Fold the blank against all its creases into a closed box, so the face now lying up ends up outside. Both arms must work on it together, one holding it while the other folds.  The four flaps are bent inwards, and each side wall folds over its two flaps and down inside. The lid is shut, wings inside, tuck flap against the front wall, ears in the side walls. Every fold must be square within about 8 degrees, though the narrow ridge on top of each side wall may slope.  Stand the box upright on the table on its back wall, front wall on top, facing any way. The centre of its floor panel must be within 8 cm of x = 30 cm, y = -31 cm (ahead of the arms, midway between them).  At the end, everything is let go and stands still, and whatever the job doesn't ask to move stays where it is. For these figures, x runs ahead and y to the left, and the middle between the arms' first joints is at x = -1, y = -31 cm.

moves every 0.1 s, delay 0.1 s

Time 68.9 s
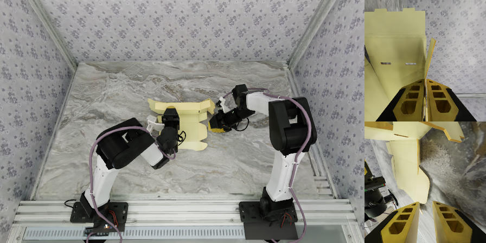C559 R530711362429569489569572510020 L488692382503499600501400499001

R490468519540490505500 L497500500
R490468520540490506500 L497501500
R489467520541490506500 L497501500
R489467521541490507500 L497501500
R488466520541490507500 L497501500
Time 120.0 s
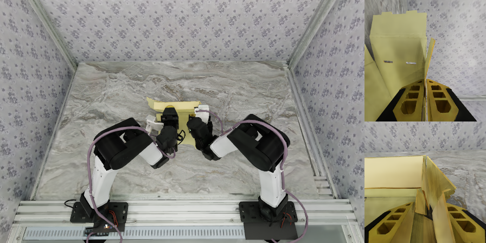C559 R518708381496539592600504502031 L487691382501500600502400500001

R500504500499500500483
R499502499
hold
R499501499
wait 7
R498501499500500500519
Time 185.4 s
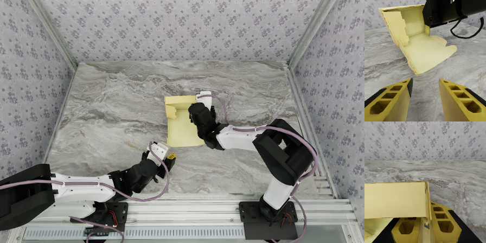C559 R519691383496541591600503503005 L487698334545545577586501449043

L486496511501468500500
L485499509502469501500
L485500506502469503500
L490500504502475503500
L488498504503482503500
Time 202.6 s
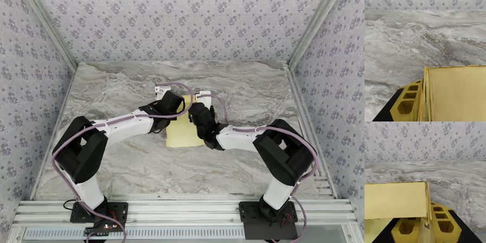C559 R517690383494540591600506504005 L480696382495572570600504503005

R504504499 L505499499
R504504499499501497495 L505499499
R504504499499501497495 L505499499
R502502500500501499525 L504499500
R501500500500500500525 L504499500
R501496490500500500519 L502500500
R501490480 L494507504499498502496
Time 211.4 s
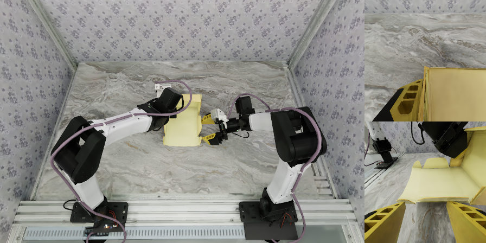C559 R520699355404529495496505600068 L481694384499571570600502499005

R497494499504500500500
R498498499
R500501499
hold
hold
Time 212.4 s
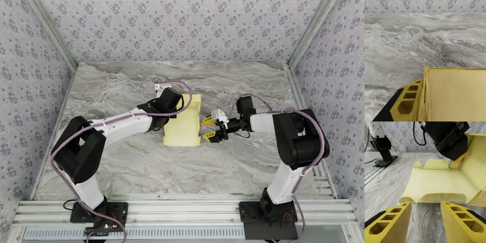C559 R522698354405530497497502600047 L481694384499571570600502499005

R503491483500521499500
R498488493502525499500
R496486502503528499500
R497486504503530499500
R499485504503532499500
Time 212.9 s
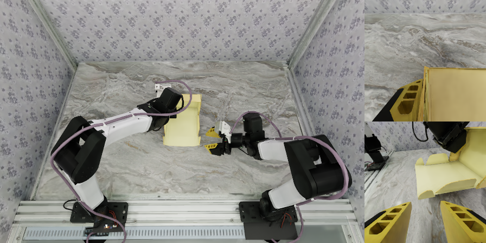C559 R523698343407534515518505598047 L481694384499571570600502499005

R501485505503533499500
R503487505502534499500
R505489505502535498500
R506492507500536498495
R508496508499537498495
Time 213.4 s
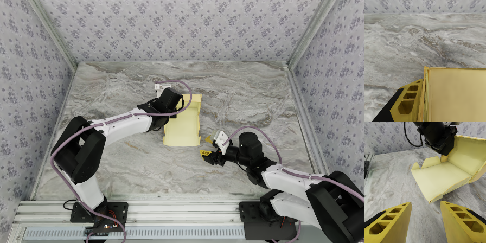C559 R520694336417536542546501589047 L481694384499571570600502499005

R510503512497539497500
R512508513496540497500
R513507515497541498500
R512502516498541499500
R510495517500540500500
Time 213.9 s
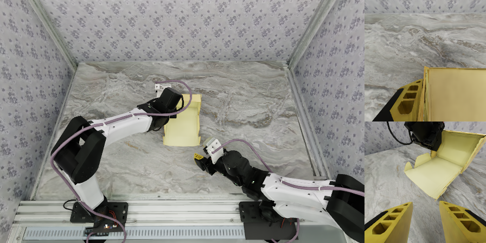C559 R516696331438541566573501568043 L481694384499571570600502499005

R506486518502538502500
R507485517503532502500
R508489514503531501500
R507493510502531500500
R505494507502526499500
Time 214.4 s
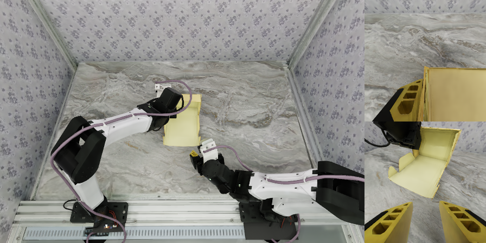C559 R515695333463543582591501541043 L481694384499571570600502499005

R507493508503519499500
R511495508504514499500
R510496508504510498500
R505495507503507498500
R503495506503506498500
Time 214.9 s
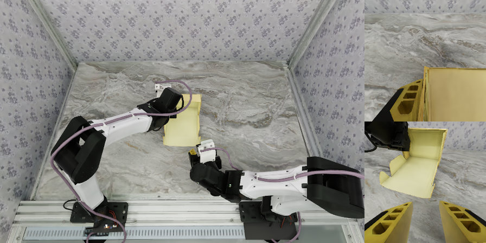C559 R516695333475543587596502527043 L481694384499571570600502499005

R502495505503504498500
R501496504502503499500
R501498502
hold
hold
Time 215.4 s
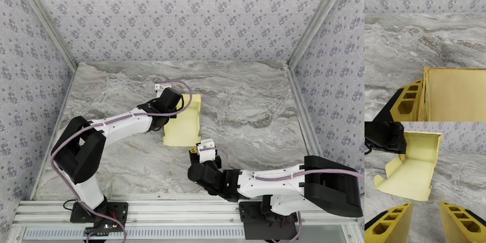C559 R516694335480541589598500522043 L481694384499571570600502499005

hold
hold
R499496514495504498494
R498492528490509497494
R497493528489509498500
R499498528486509496500
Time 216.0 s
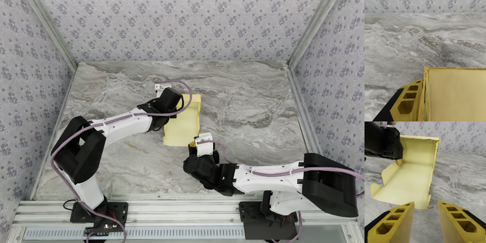C559 R515689341486543589599500515037 L481694384499571570600502499005

R502506527482508493500
R503508523484507494500
R503507525483507495500
R504510522482507495500
R502510519484506495500
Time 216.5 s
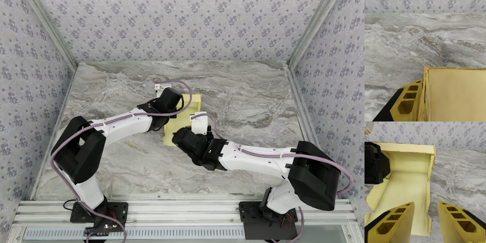C559 R514686354501555584600498501037 L481694384499571570600502499005

R504518512488503497500
R506527504491500497500
R506530504493499498500
R504528505495498499500
R502523503496498500500
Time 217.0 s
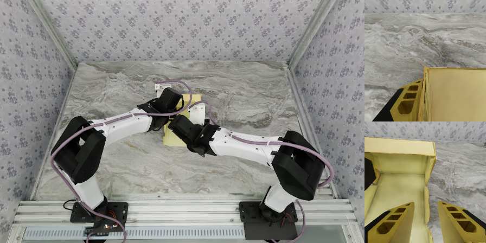C559 R515689360507562578600494495037 L481694384499571570600502499005

R501521501497497500492
R501521501497497500492
R502522501497497500500
R503522501497497500500
R502522501497497500500
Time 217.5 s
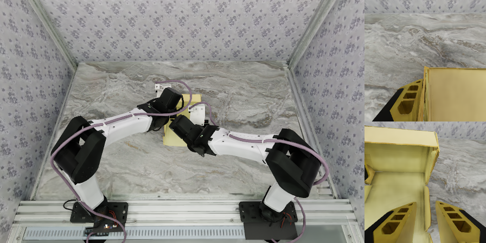C559 R515693362507562578600494495030 L481694384499571570600502499005

R502521500497497500500
R501518500497498500500
R502515499497498500500
R502513498497498500500
R502512498497498500500
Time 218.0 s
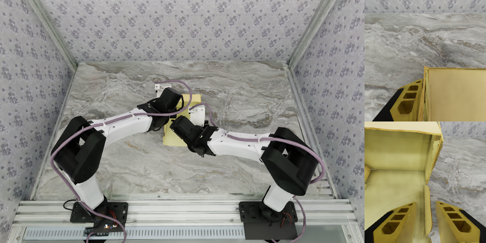C559 R515695363507562578600494495030 L481694384499571570600502499005

R502512498497498500500
R502512498497498500500
R502511498498498499500
R501508498
R500504499
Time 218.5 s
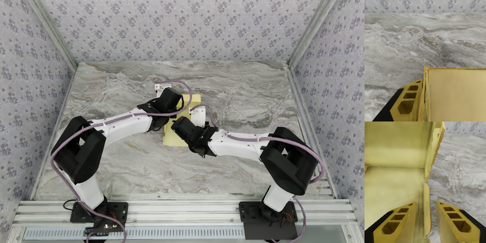C559 R516698362507564577600494496030 L481694384499571570600502499005

hold
hold
hold
hold
hold
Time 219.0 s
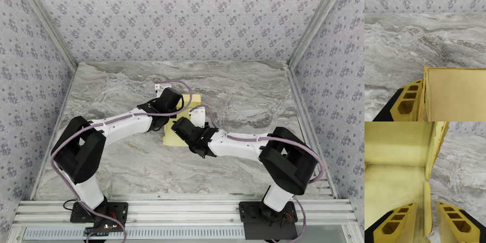C559 R515698362506564577600494497030 L481694384499571570600502499005

R501500500500500500484
R502500500500500500484
R501499500500500500477
R501499500500500500485
R500498500
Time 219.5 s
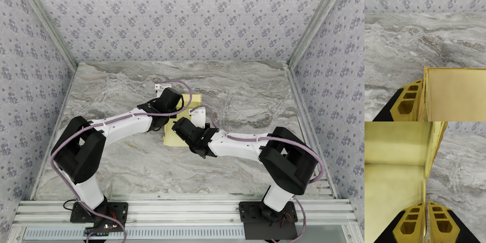C559 R516699362506564576600494497002 L481694384499571570600502499005

R501498500
R501498500
hold
hold
R501498500
hold
R501498500
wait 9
R501499500500500500531
R500499500500500500531
R500498501500500501521
R497497501
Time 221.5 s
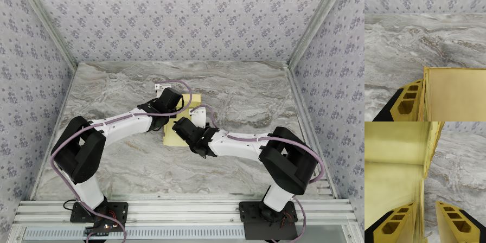C559 R517699362507565576600493497030 L481694384498571571600503500005

R497497501
R497498501
R497499501
R497499501
R497499501
R497499501
R497499501
R497499501
R497499501
R497499501
R498499500
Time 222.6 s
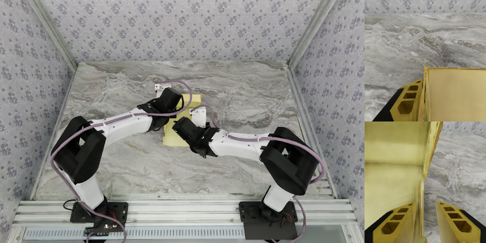C559 R516699362506565576600494497031 L481694384498571571600503500005

hold
hold
hold
R498500500500500499484
R497500500500500497484
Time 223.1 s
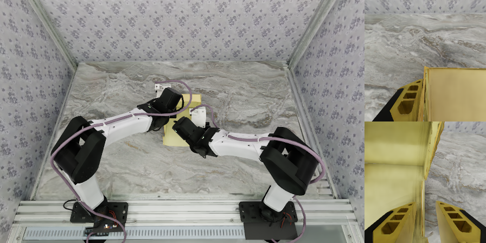C559 R516699362506565576600494498031 L481694384498571571600503500005

R496500500500500496491
R495500500500500495500
R499503500500501494484
R502507498499501493484
R504510497498501492500
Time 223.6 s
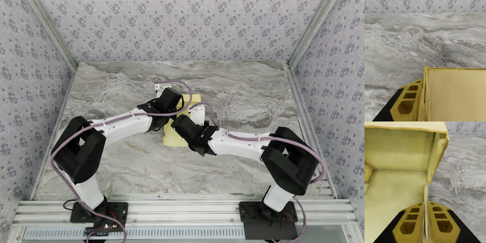C559 R514696363504563577600496498004 L481694384499571570600502499005

R503510497498501493500
R503510497498501493500
R503510497499501494500
R504509498499501495531
R505507498498501497531
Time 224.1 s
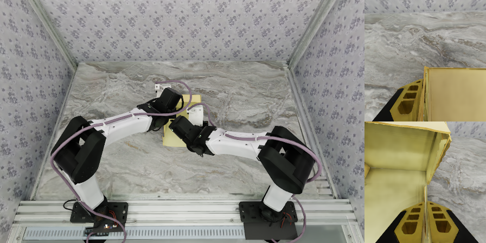C559 R514697363507563577600493497001 L481695384498572570600503499005

R504504499499501498521 L502499501
L502499501
R500498501 L502499501
R500498501 L502499501
R500498501 L502499501
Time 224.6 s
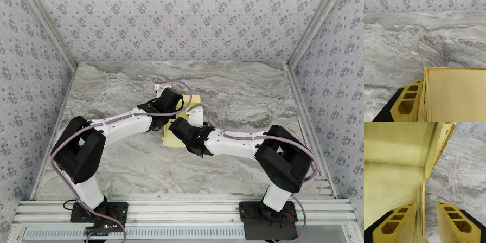C559 R515699362510564576599488497031 L481695384498572570600504499005

hold
L501499501
hold
hold
hold
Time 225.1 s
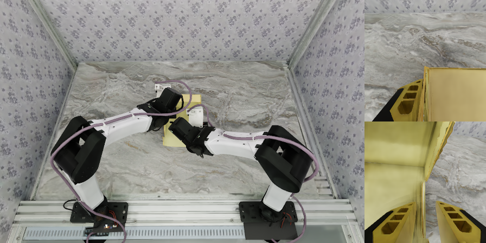C559 R515699362510564576599489497031 L481694384499571570600503499005

hold
hold
hold
hold
R499499501500499502484
R499499500500499503484
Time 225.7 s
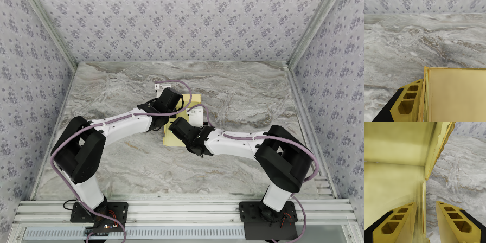C559 R515699362510564576599489497028 L481694384499571570600502499005

R499499500500499503490
R498500498500499504500
R499501497499499503484
R500501497499499502485
R499499498
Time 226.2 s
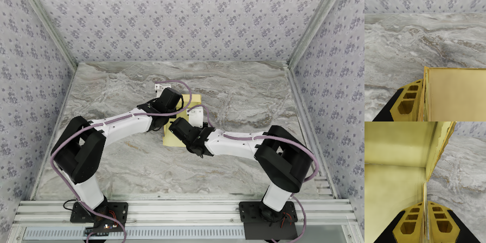C559 R515699363509563577599491496002 L481694384499571570600502499005

R499499498
R499499498
R499499498
R499499499499499501531
R498500499499499501531
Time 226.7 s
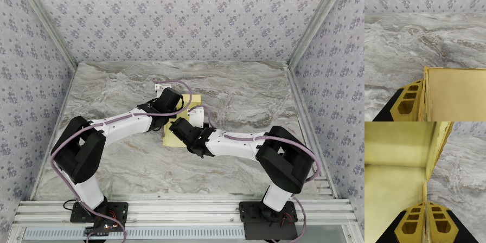C559 R515699362508564577600492496006 L481694384499571570600502499005

R499500500499499500521
hold
hold
hold
hold
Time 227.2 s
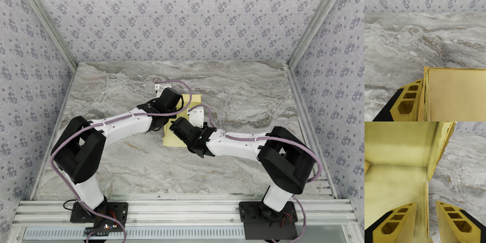C559 R514698362506564576600494497031 L481694384499571570600502499005

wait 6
R501492496 L500507500
R501483491 L500514499
R504483490502493501469 L501515500
R506482492504486504469 L501513501
R507486492506480507487 L502510502
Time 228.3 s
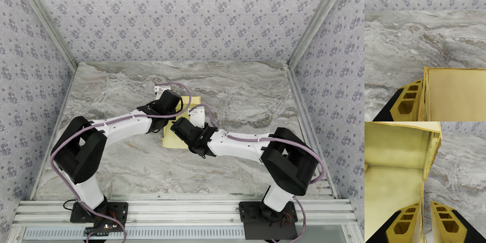C559 R516697361506565576600492499007 L481696383499571570600502499005

R502492491505474506500 L499512502
R497494491505470505500 L492514504499498503496
R493495490505466504500 L488514505499498505496
R493496488505464502498 L485516505499498507496
R492499485505462500498 L483518504498498509496
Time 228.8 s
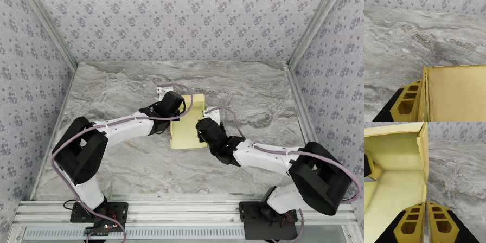C559 R525694361486557581599504514002 L486696382507570571600492498005

R490502481504459498498 L481520503498499512496
R488505478504457497498 L478523502497500514496
R488507475505456497497 L476525501497500516496
R487509472505454496497 L474527501496501518496
R487510469506453496496 L472528500495501520496
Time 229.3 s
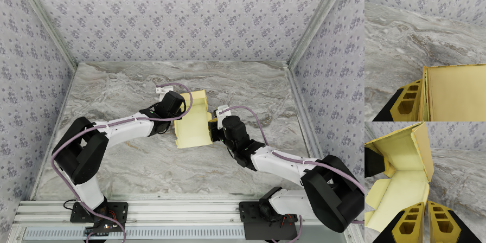C559 R530692362462549578592509538005 L489695383512568572599484499005

R486507469507453498495 L471529501495500521496
R487502471508455501495 L470530500495499521496
R489497473510457504496 L468531501495498520496
R487493479508467505500 L475529499494498515496
R488495480507471506500 L486523497495500510496
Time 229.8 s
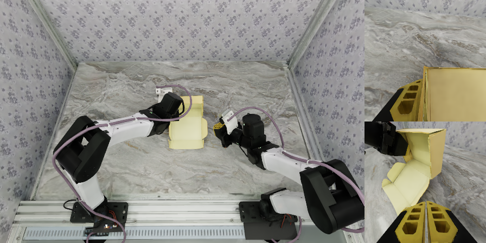C559 R533695357435548559570506572000 L484698383505569572600494499005

R489495481506473507500 L491521496495500507496
R494495485505476507500 L492521496495500506496
R496494487505476507500 L493521496495500506496
R495491487506475507500 L494521497495500505496
R496490489506475508500 L494521497495500505496
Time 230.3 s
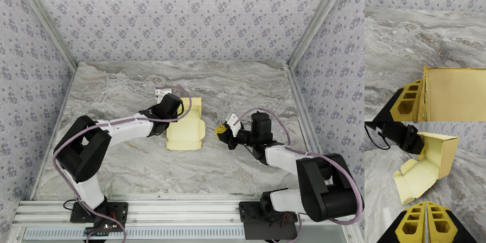C559 R534696353421543544551505586000 L483700383502570572600497499005

R494489489505480507500 L495520497495500505496
R492491489503485506500 L495519497495500505496
R491492489501489505500 L495519498496500505496
R492493493500492505500 L495518498496500505496
R494493495500494504500 L495515498496500504496
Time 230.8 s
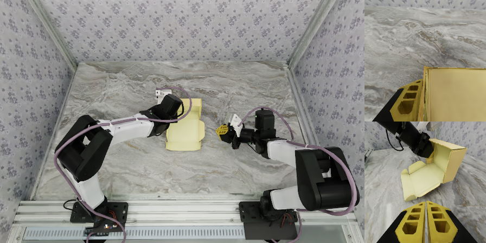C559 R534696351415539535538502592000 L482702383501571571600499499005

R494493496500494504500 L496509498497500502496
R495494497500495504500 L497503499
R496496497499497503500 L497502499
R498499497 L498502498
L499501499
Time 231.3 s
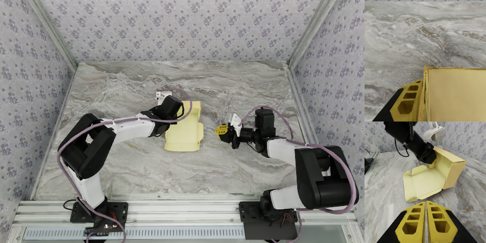C559 R533694351412536530534503594000 L482704383499572569600501499005

hold
hold
L501502500
L502504500
L502505500
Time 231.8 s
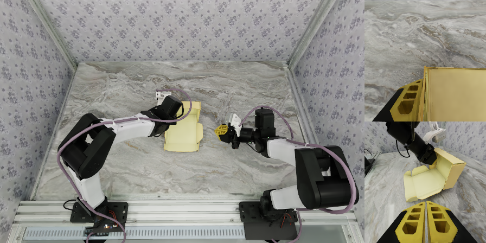C559 R533694350411535530533503594000 L481705382499573569600502500005

L502507500
L502507500
L503506501
L503505502
L504504504503500498496
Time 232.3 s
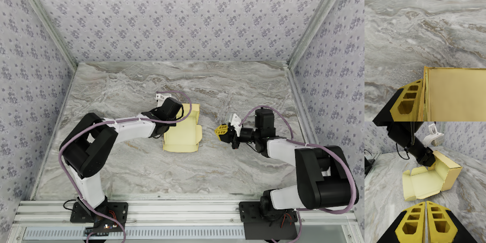C559 R533694350411535530533504594000 L480708381497574567600504499005

L505504504503500498496
L505505504503500498496
L504504503
L500500500500500500496
L500500500
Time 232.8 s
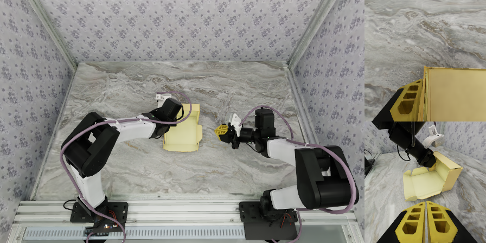C559 R533694350411535530533504594000 L481709382498573568600502500005

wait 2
R498501503499507498540
R496502505498514496540
R494502507497521494532
R494500511497524494507
R497500516496527494500
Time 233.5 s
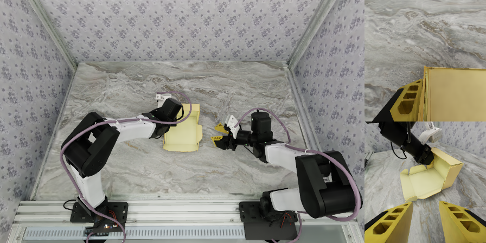C559 R530695349416540537543506590043 L481709382498573568600502500005

R500501518496530493500
R502502518496531493500
R503502517496531493500
R505504518495532493500
R506503518495532493500
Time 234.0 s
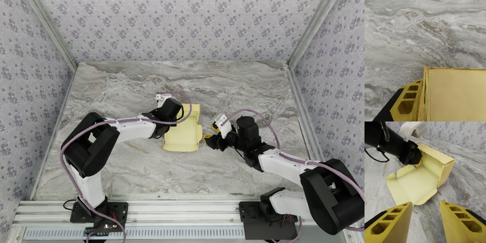C559 R526696352433550555566505575045 L481709382498573568600503500005

R505499519496533493500
R505496522497533493500
R504497521497533493500
R506501519496533492500
R507502517495533491500
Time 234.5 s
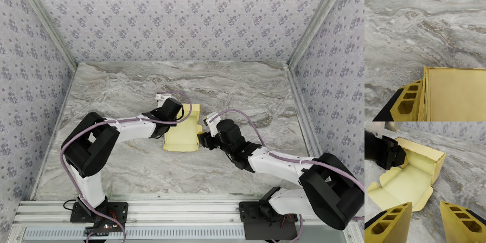C559 R522697355457559569586503551045 L481709382498573568600503500005

R507501516496532491500
R507501515496532491500
R508502512496532490500
R509503510496532490500
R509503509496531489500
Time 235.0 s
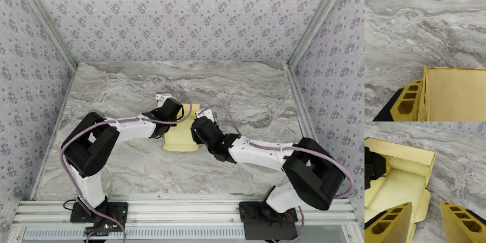C559 R519698359482566573597499524045 L481709382498573568600503500005

R512514505497524491500
R514522502499516492500
R516525499500510493500
R512523499501506493500
R510522500501504494500
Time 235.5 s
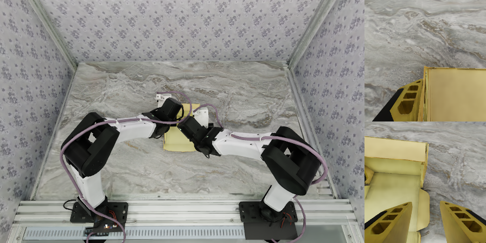C559 R519703361503570572600494501045 L481709382498573568600503500005

R507519501502503495500
R506515502502503496500
R506510502503503497500
R506510502503503496500
R506511501503503496500
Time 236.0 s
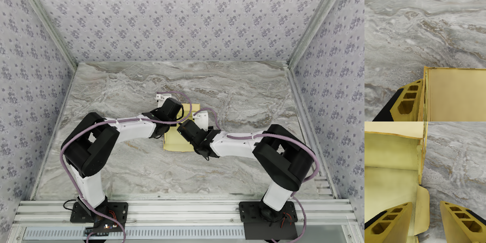C559 R519708361505570571600493500045 L481709382498573568600503500005

R507513501502503495500
R507514501502502495500
R507511501502502496500
R507508501502502496500
R507505501502502495500
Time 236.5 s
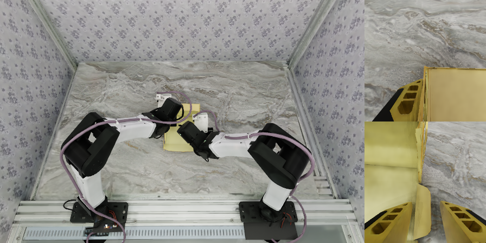C559 R519711361505570571600494500045 L481709382498573568600503500005

R507505501502502495500
R507505501502502495500
R507505501502502495500
R507505500501502495500
R505503499501501496500
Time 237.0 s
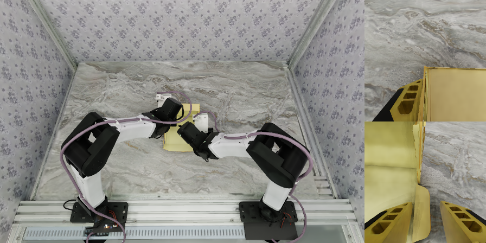C559 R520712362506569572600492499045 L481709382498573568600503500005

R503501500
hold
hold
hold
hold
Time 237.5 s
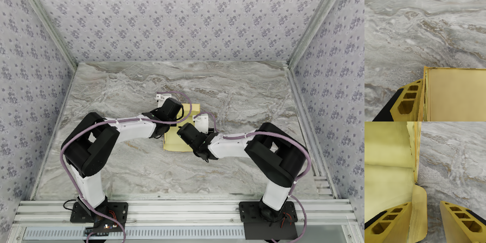C559 R521712362509568573599490497045 L481709382498573568600503500005

R494500498
R490500498501500500500
R486499498502500500500
R487496500
R488490504503501503489
R487487505502501504489
R486486505502502503479
